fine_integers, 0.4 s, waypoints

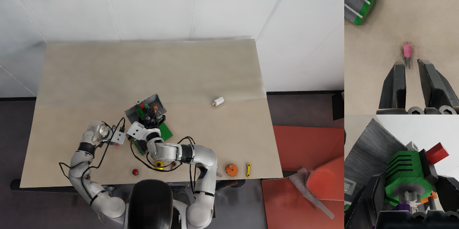R 363 71 263, 89 36 -29, 46 -56 69, 52. L 308 231 48, -4 -18 -98, -96 26 0, 15. Camera 26 -43 1092, 38 1 -92, 4 -100 1
36349,7079,26263,19392,13151,17019,5247,30825,23145,4778,18155,-23796,1729,1524

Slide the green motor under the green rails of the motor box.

36906,6368,26288,19282,13062,17094,1197,30814,23148,4774,18153,-23796,1723,1603
